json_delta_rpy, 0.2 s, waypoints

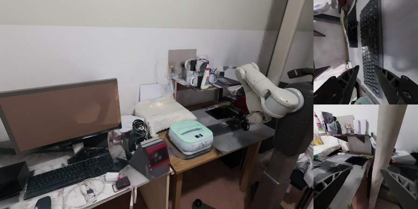R 250 -408 258, 90 35 -26, 36 -93 1, 82. L 342 75 101, 79 -4 -62, -61 3 -79, 40. Camera -473 1065 744, 85 -34 -40, -37 -93 0

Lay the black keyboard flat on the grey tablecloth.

{"left": {"position": {"x": 4.7, "y": 13.7, "z": 26.1}, "rotation": {"roll": 0.2, "pitch": -1.2, "yaw": -0.3}, "grip": 0.49}}
